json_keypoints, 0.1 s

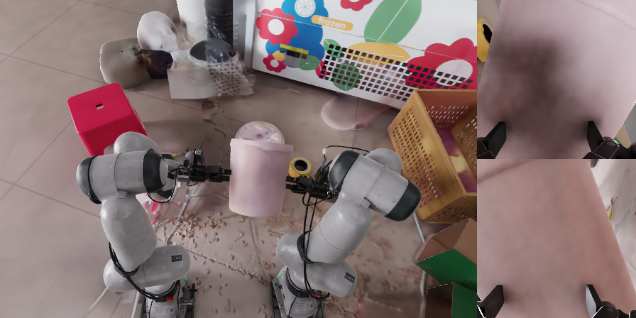R 361 -227 239, 26 97 2, 16 -3 -99, 89. L 396 -5 238, -10 -99 -1, -21 1 98, 89. Camera -186 2 1274, 54 -3 -84, -3 -100 2
{"right": {"points": [330.2, -342.7, 236.5, 352.9, -225.4, 292.4, 370.1, -228.2, 184.6]}, "left": {"points": [408.4, 114.7, 238.3, 384.9, -3.8, 291.0, 407.5, -5.5, 184.2]}}

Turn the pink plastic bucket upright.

{"right": {"points": [332.0, -310.7, 222.0, 332.8, -192.5, 280.3, 376.4, -193.8, 180.2]}, "left": {"points": [398.8, 84.2, 235.4, 358.1, -26.9, 293.5, 400.0, -40.8, 193.7]}}
